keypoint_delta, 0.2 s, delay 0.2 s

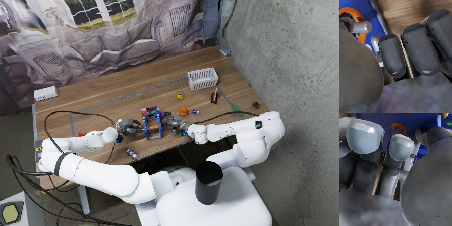R -50 1138 690, -98 20 -3, -15 -79 -59, 0, tips -40 -162 224, -40 -166 224, -8 -128 156, 13 -124 144, 20 -139 139. L -170 1166 655, 67 74 -9, -34 41 85, 31, tips -54 151 225, -52 189 225, -16 144 139, 0 148 130, 17 150 127. Camera 1238, 0 83 55, 100 0 0

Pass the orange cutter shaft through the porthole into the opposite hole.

R500500500500500500500500500t500500500i500500500m500500500 L487500499496502504500499497t501501500i500499500l500500500
